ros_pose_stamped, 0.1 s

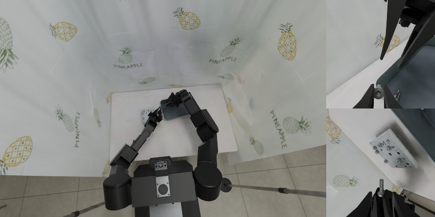R 554 -70 157, -5 81 -59, -64 -48 -60, 23. L 526 -22 148, 86 -49 -18, -52 -79 -34, 11. Camera 30 -17 1292, 40 -2 -92, -10 -100 -2
right_pose: {position: {x: 0.5539, y: -0.0696, z: 0.1574}, orientation: {x: -0.842, y: 0.292, z: 0.173, w: 0.418}}
right_gripper: {position: 0.0230}
left_pose: {position: {x: 0.5263, y: -0.0224, z: 0.1479}, orientation: {x: 0.696, y: -0.322, z: 0.639, w: 0.053}}
left_gripper: {position: 0.0109}

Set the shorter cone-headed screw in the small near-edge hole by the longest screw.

right_pose: {position: {x: 0.5563, y: -0.0743, z: 0.1582}, orientation: {x: -0.842, y: 0.299, z: 0.166, w: 0.417}}
right_gripper: {position: 0.0236}
left_pose: {position: {x: 0.5262, y: -0.0225, z: 0.1478}, orientation: {x: 0.696, y: -0.322, z: 0.639, w: 0.053}}
left_gripper: {position: 0.0055}
